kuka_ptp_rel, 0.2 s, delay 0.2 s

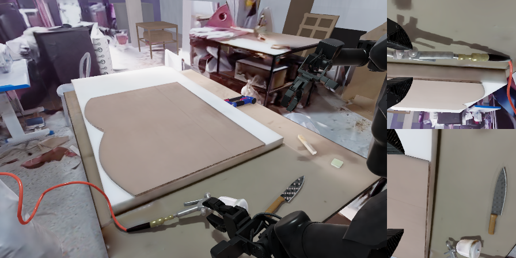R joints -58 -79 54 -131 15 -29 56, 354 -133 253, 24 51 -83, 6 84 53, 105. L joints -51 102 -102 -122 166 -12 -26, 380 414 103, 87 -21 -45, 43 -10 90, 44. Camera 129 820 716, 52 -67 -53, -79 -61 0

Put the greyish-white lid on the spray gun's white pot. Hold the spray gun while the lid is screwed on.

R: GRIP(105.0)
L: PTP_REL {A1 -0.92, A2 4.56, A3 2.00, A4 -2.81, A5 0.77, A6 2.17, A7 2.22}
L: GRIP(44.7)
